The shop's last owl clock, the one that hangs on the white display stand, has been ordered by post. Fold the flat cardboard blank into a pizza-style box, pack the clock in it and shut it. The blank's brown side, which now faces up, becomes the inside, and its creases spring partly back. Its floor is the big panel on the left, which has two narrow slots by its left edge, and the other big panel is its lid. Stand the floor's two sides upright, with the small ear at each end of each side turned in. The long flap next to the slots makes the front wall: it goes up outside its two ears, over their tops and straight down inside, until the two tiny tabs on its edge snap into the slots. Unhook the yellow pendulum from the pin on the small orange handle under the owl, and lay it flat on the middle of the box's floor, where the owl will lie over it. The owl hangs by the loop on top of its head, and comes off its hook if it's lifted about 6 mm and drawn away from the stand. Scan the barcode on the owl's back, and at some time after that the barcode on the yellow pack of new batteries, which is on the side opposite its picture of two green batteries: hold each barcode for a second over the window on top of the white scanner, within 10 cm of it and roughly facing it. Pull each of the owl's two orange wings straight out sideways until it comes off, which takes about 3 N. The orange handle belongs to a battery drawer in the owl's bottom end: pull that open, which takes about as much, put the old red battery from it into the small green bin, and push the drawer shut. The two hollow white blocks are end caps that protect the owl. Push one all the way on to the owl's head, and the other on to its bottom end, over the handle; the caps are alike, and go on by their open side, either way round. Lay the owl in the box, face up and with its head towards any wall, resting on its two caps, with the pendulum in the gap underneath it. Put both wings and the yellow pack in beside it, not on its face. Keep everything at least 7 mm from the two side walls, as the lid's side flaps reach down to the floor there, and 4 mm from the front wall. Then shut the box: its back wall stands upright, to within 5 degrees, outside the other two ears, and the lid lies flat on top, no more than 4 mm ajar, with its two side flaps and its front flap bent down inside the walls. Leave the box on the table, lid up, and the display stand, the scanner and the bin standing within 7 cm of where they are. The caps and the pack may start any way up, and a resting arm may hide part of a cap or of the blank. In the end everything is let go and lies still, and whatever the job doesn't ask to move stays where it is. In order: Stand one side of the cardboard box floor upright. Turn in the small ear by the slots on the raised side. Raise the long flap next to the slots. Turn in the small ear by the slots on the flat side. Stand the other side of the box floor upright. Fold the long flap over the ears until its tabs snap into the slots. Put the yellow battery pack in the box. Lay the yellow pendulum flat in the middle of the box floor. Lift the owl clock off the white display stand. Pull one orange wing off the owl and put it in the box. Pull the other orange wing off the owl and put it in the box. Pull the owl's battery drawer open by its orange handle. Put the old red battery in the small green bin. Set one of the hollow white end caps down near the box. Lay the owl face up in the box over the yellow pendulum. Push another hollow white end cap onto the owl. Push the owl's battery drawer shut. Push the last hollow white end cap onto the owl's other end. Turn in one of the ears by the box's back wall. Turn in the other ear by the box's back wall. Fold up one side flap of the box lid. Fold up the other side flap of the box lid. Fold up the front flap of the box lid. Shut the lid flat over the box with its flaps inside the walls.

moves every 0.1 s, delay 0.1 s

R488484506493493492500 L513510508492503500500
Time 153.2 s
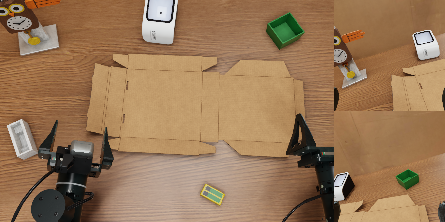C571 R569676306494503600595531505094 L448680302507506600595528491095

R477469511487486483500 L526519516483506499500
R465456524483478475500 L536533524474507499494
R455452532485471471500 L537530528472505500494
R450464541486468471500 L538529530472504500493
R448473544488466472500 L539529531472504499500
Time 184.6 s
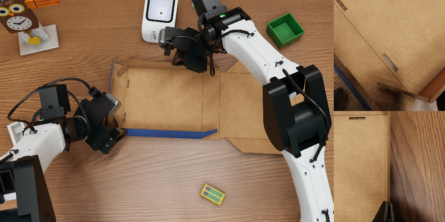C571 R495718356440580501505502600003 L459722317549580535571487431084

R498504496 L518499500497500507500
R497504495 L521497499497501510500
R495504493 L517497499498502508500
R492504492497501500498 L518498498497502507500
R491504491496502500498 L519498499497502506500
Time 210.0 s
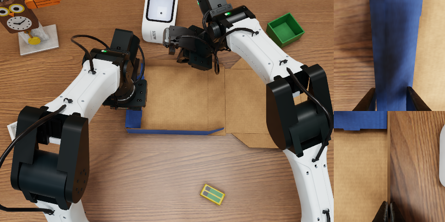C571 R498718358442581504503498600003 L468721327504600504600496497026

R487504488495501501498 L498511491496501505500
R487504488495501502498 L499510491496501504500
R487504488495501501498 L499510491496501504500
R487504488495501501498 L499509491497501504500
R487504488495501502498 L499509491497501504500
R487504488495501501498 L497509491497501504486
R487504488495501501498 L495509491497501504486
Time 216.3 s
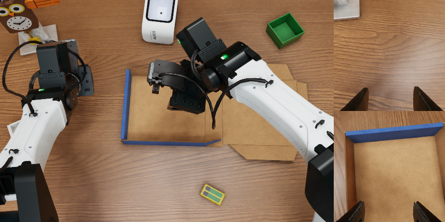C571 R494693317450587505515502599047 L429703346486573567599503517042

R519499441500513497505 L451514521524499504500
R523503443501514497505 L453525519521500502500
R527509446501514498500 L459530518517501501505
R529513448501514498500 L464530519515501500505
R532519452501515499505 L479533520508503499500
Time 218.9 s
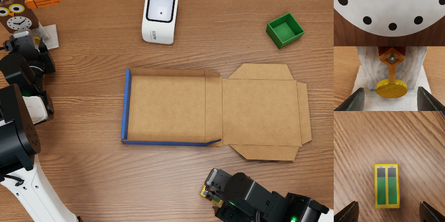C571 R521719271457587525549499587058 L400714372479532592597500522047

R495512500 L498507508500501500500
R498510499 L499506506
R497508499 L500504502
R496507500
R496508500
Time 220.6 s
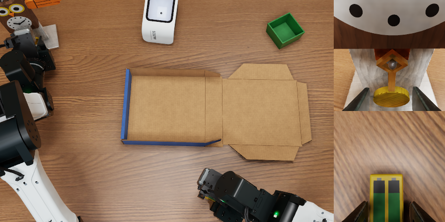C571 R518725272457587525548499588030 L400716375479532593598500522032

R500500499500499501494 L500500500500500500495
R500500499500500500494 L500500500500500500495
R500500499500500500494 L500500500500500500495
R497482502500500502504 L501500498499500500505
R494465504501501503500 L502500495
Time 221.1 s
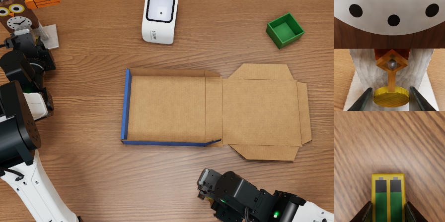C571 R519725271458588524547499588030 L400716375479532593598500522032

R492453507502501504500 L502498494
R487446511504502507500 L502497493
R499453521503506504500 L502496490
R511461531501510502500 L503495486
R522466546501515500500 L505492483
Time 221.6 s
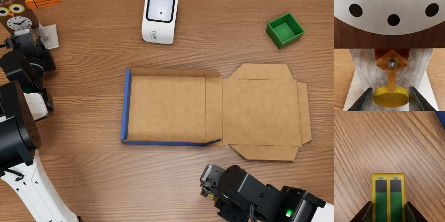C571 R522711274461589524552500585030 L400716374480532592598500521032

R528467554500517499500 L505490483
R530467559500518498500 L507479476
R530467560500517498500 L509470470500500499500
R531467560501517498500 L528468476495502490500
R532467561501517497500 L545471486490504481500
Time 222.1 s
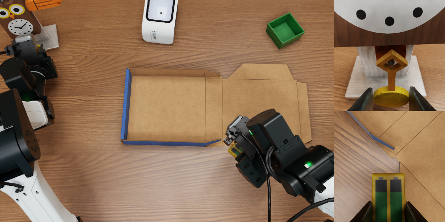C571 R536701297474592530575500567030 L404712365482539590598498521032

R533467561501518497500 L561474490486505474500
R535467562501519496500 L572475492485505471500
R537467562501520496500 L568467488485501472500
R540468562500521495500 L563460484486498474500
R537471556501520495500 L559459477485496478500
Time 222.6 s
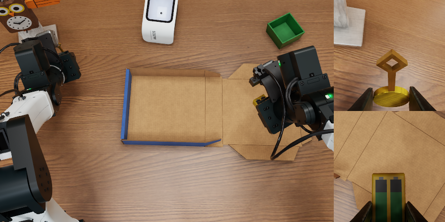C571 R549690320485594530589499546030 L431709356506571570592469523032

R535474549501519495500 L557462473484494480500
R524482531502513496500 L559470473480493481500
R516488518503509496500 L561476475477491482500
R510492508502506497500 L564485481475490483500
R509493507502505498500 L566493486472488483500
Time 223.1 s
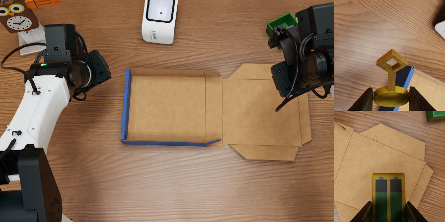C571 R556686331492595531594496535030 L457701342522589540582461541032

R508493507502504498500 L566509488467487486500
R508493507502504498500 L567520487464486489500
R507495506502504498500 L565521482464485495500
R506497503501503499500 L563519478464484500500
R503499501 L549520480472486503500
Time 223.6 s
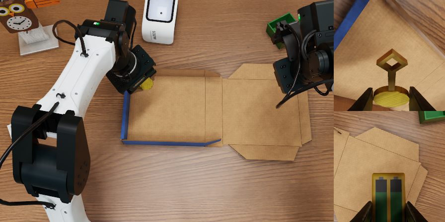C571 R557684332495594533595494531030 L484706334529596495572482567032

L537523485479488504500
L519525490487490504500
L510526494492493503500
L504527496496496502500
L502530496497498501500
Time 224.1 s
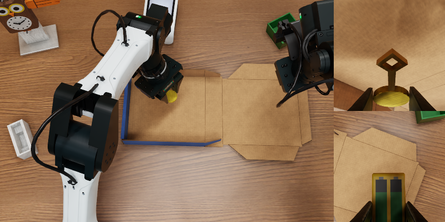C571 R558684333495594533595494530030 L494714331527594482565496576032

L500534491496499502500
L499536488495499502500
L499528488495500502500
L499518488495500502500
L500512490496500502500
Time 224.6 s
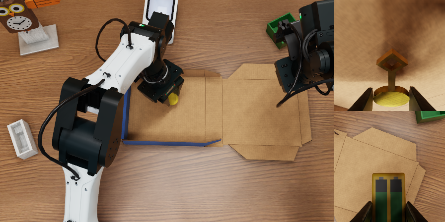C571 R558684332495594533595494530030 L494722332527594482564496576032

L500510490496500502500
L500510490496500502500
L500510491496500501500
L499509491497500501500
L499507494
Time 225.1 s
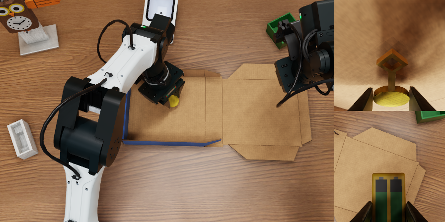C571 R558684332495594533595494530030 L494723331527594481564498577032

L499506494
L499506493
L499506493497500501500
L499506493497500501500
L499506493497500501515
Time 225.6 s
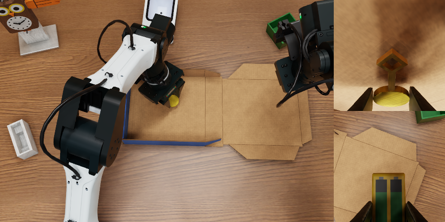C571 R558684332495594533595494530030 L494723331527595481564497577032

L499506494497501500515
L499506493497501500509
L499506494
L499506494
L499506494
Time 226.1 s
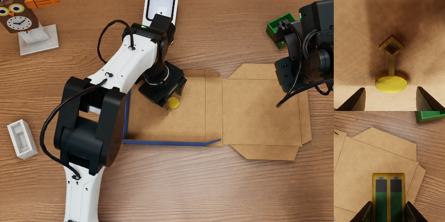C571 R558684332495594533595494530030 L494723331526595481564497577045

L500489498499500500500
L501473501501500499500
L500462502
L502452509506501497500
L492451519515502495500
L482452529524503492500
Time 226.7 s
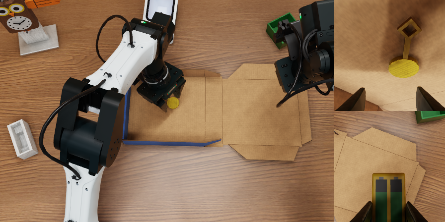C571 R558684332495594533595494530030 L494717328525594477564502576045

L463456536535506492500
L444463536540508494500
L433465529542509501500
L430463522544510507500
L429463517544509514500
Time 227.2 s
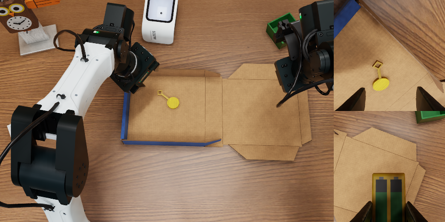C571 R558684332495594533595494530030 L476706344534590526566457562045

L427464515544508519500
L425471517542506524507
L425477519540504527507
L426485522537502529514
L428489523535501529511
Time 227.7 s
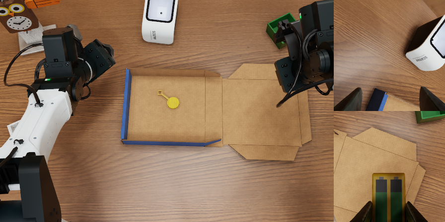C571 R558684332495594533595494530030 L447696355518563576579446527057

L428492522532499531517
L429503518528497532512
L430506502525493536518
L429501488525489539512
L436494483521486537514
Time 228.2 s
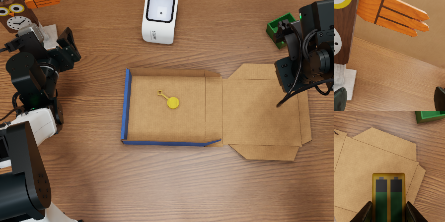C571 R558684332495594533595494530030 L421691363496521598594469511083

L443494485516485534509
L460497504507489523505
L472499521501492514500
L482492522501495508500
L487484513504496506500
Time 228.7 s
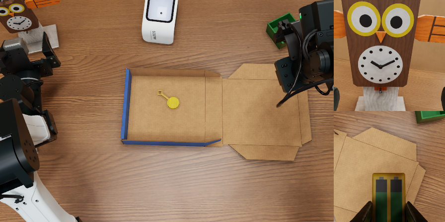C571 R558684332495594533595494530030 L405691364481501598598497519094

L490488505503497505500
L491490503502497504500
L491490503502497504500
L492489503503497504500
L493491502502498503500
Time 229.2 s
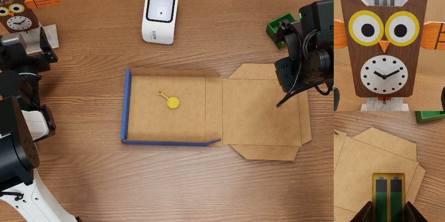C571 R558684332495594533595494530030 L404690365480499598598499520094

L495494501
L497496501
L498497500
L498498499
hold
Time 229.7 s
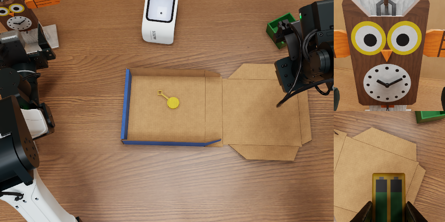C571 R558684332495594533595494530030 L403689366479498598598501521094

hold
hold
hold
R500500500500500500490
hold
R500500500500500499504 L498499504500499500500
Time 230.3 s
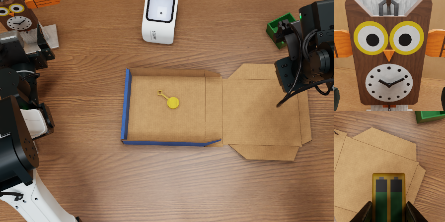C571 R558684332495594533595494530030 L403689366479498598598501521094

L496498507500498500500
L494497512
R501500501500500500490 L494499514500498500500
R501500501 L496503515
R501501500500500500504 L498508514
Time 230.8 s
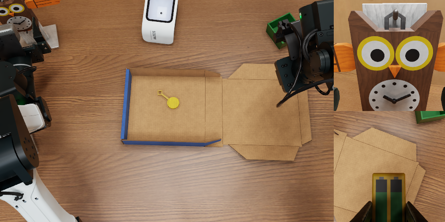C571 R558684333495594533595494530030 L400686370477496597597501523094

L500509513
R500501500500500500490 L501509510
L501508509
R500501500499500500504 L502508510
L502508511
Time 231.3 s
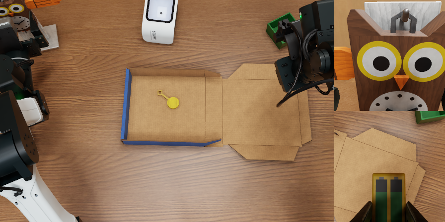C571 R558684333495594533595494530030 L398686373476497597597501524094

L503508512
R500500500500500500490 L504508509
L505508507
R500499500500500500504 L506509505
L506509505
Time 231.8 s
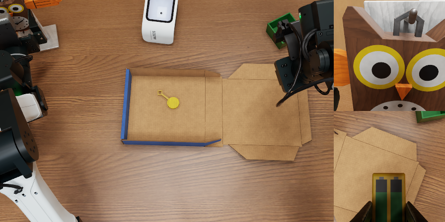C571 R558684333495594533595494531030 L397686375476497597597501524094

L506509504
R500500500500500500490 L506508504
L506507503
R500500500500500500504 L503504502
L501501501
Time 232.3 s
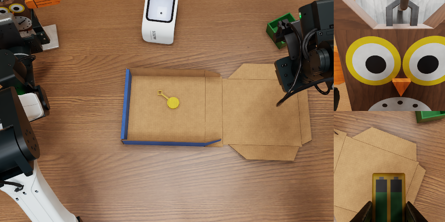C571 R558684333495594533595494531030 L399688376476498597597500524094

hold
R500500500500500500490
L500500500500500500462
R500500500500500500504 L500500500500500500462
L500500500500499500481
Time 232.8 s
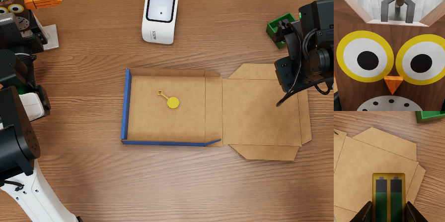C571 R558684333495594533595494531030 L399688376476498597597501524077

L499499500501499500480
R500500500500500500490 L499499500501499500480
L499495499
R500500500500500500504 L499490499
L500487499
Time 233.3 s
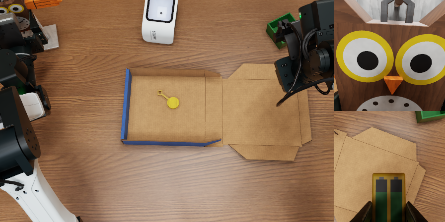C571 R558684333495594533595494531030 L399688376476498597597501524077

R500500500500500500490 L500484499
L500485499
R500500500500500500504 L500486498
L501487492
L503489486
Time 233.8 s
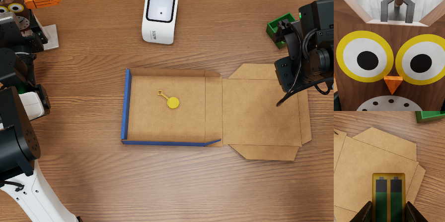C571 R558684333495594533595494531030 L399688376476499597597501524077

R500500500500500500490 L504489480
L505489476
R500500500500500500504 L507487473
L507486472
L508485474
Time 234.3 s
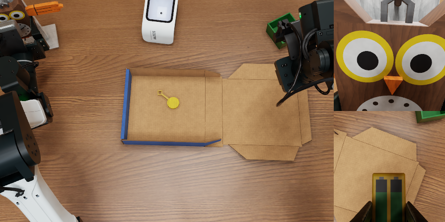C571 R558684333495594533595494531030 L401688369474500597597501526077

R500500500500500500490 L507483477
L506482480502502501490
R500500500500500500504 L505480482503502501490
L504479484504502501490
L504479485504502501490
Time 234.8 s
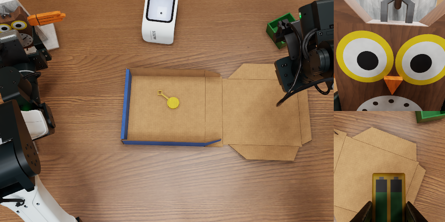C571 R558684333495594533595494531030 L402688364474502597597500526077

R500500500500500500490 L504479485504502501490
L504478484504502501490
R500500500500500500504 L503478487504502502490
L502480490504502502490
L501480492504502502490
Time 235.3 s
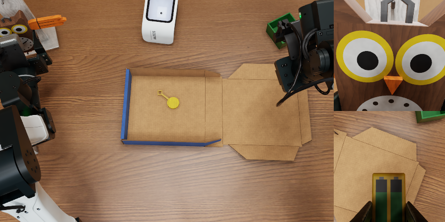C571 R558684333495594533595494531030 L403687361475502597597500525077

R500500500500500500490 L501481492504502502490
L501481492504502502490
R500500500500500500504 L501481492504501502490
L501483495504501501490
L501489497503501501490
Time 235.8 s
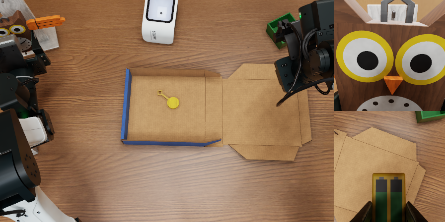C571 R558684333495594533595494531030 L403683360475499597597501525077

R500500500500500500490 L500497498
hold
R500500500500500500504
hold
hold
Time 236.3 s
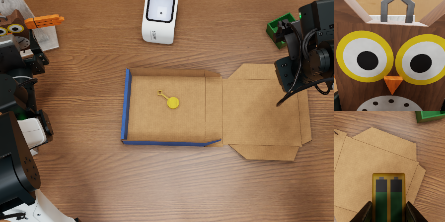C571 R558684333495594533595494530030 L403683359476498597597501524077

R500500500500499500490 L518498508495503500490
L536495515490506499490
R500500500500500500504 L554494519485508500490
L564488523484510501490
L562487523483509502490
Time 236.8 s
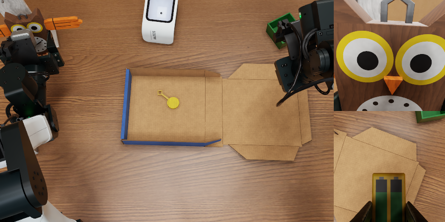C571 R558684333495594533595494530030 L419688362487522597599500513077

R500500500500500500490 L558488522484508502490
L557489522484507502490
R500500500500500500504 L557491522483507501490
L558489524483508501490
L559489527484508500490
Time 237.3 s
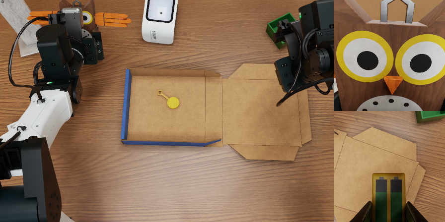C571 R558684333495594533595494530030 L443690366501552586600501499077

R500500500500500500490 L562497528482508499490
L564508526479507499490
R500500500500500500504 L564511525479507499490
L565508526480508498490
L557509528483506498490
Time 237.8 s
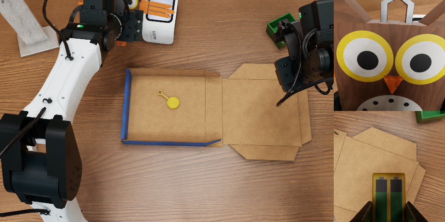C571 R558684333495594533595494530030 L470689374513578561598497483077

R500500500500500500490 L552512529486506498490
L537520530492503498490
R500500500500500500504 L526526530496502498490
L514523519
L509518509
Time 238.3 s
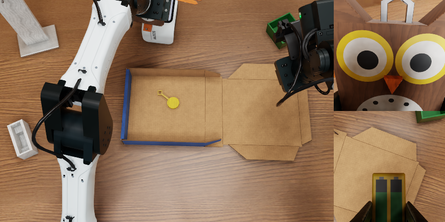C571 R558684333495594533595494531030 L483693385517584552597493478077

R500500500500500500490 L507511503
L507508503
R500500500500500500504 L507509502
L506511501
R500500500500500500490 L506511500
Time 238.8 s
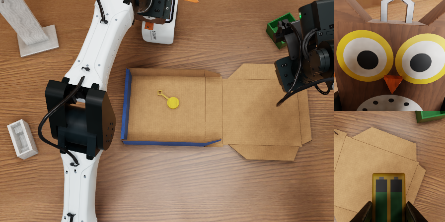C571 R558684333495594533595494531030 L483694386517584551597493479077

L505509499
R500500500500500500504 L505504499
L503499500
L501498501
R500500500500500500490
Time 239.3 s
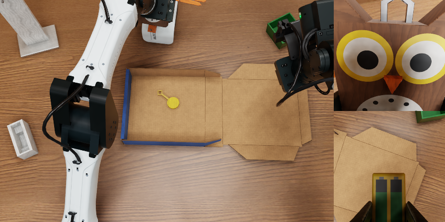C571 R558684333495594533595494531030 L485696386518585550597492478077

hold
R500500500500500500504 L499502500
L499502500
hold
R500500500500500500490
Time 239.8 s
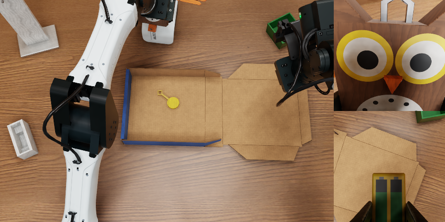C571 R558684333495594533595494531030 L485696386518585550597492478077

hold
R484501510504497500504 L492490485501501500490
R468502520507495501500 L485479471502503500490
R453504531511494501500 L481468473513515500490
R445505534511494501490 L481447488528528499490
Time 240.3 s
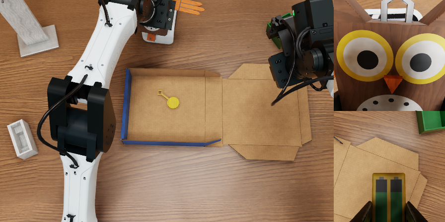C571 R550684339492591540593493535030 L484699380520585549596492475077

R446505535512495500490 L477441491537535503490
R448504536512496500504 L477451483538538508490
R449504537512497500500 L483463471539538514490
R448504538513497500490 L488468464540538517490
R447504537513496500490 L489470454541536520490
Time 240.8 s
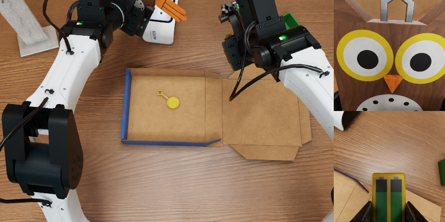C571 R527686356485582555590488542030 L474683378541554574578521441077

R447504535513496500504 L489468448543533522490
R446504536513495500500 L490470440544530524490
R446504536513495499490 L492474435545528525490
R446504536513495499490 L495480429545525527490
R445504535513494499504 L497485425545523528490
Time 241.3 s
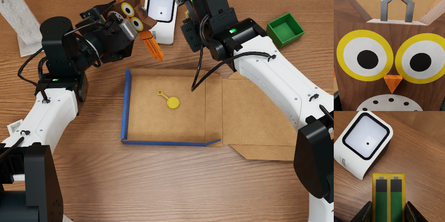C571 R504688372478571567587482547030 L468674359557521579544573448077

R451506533512495498500 L501490421544520530490
R456508531511496498500 L503494420544518530490
R470514528507497498490 L506498419543516530490
R479519526504499498490 L508503419542514530490
R489514516502500498504 L509507427536511526490
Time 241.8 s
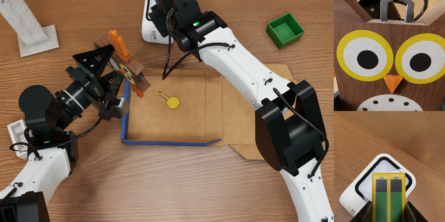C571 R488692386473562574584477549030 L468670329570499572505600496077

R495509506 L509508437532509523490
R498502501 L506508459520505515490
R498499501502500499490 L503507477510503509490
L500504489504500504490
R499501500501501499504 L499503492503499502490
